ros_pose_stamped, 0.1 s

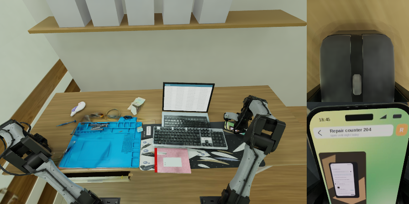R 406 -509 14, -3 2 -100, 90 -44 -3, 74. L 283 706 19, -2 0 -100, 87 -49 -2, 60. Camera -51 12 806, 66 1 -75, -1 -100 -2
right_pose: {position: {x: 0.4063, y: -0.5088, z: 0.0143}, orientation: {x: -0.847, y: -0.531, z: 0.008, w: 0.015}}
right_gripper: {position: 0.0735}
left_pose: {position: {x: 0.2826, y: 0.7061, z: 0.0185}, orientation: {x: -0.864, y: -0.503, z: 0.006, w: 0.005}}
left_gripper: {position: 0.0602}

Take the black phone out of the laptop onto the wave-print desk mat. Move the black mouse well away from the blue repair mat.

right_pose: {position: {x: 0.4098, y: -0.5109, z: 0.0145}, orientation: {x: -0.845, y: -0.534, z: 0.003, w: 0.004}}
right_gripper: {position: 0.0633}
left_pose: {position: {x: 0.2823, y: 0.7035, z: 0.0165}, orientation: {x: -0.866, y: -0.500, z: 0.001, w: -0.004}}
left_gripper: {position: 0.0498}
